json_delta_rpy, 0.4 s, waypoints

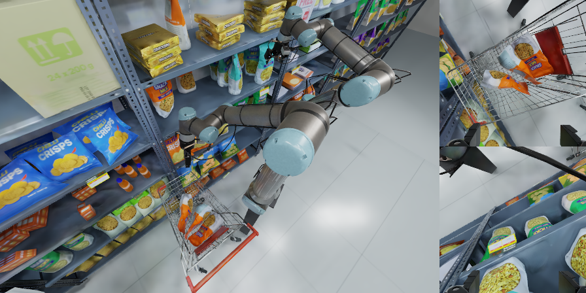R 313 -340 239, 19 -20 -96, 75 66 2, 87. L 433 455 13, 1 23 -97, -69 71 16, 88. Camera 5 788 844, 32 -50 -81, -84 -54 0

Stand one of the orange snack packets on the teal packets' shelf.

{"right": {"position": {"x": 9.6, "y": 4.5, "z": 8.0}, "rotation": {"roll": -27.2, "pitch": -6.5, "yaw": -24.4}}, "left": {"position": {"x": 15.9, "y": 54.2, "z": -198.6}, "rotation": {"roll": 8.5, "pitch": 3.3, "yaw": 26.0}}}
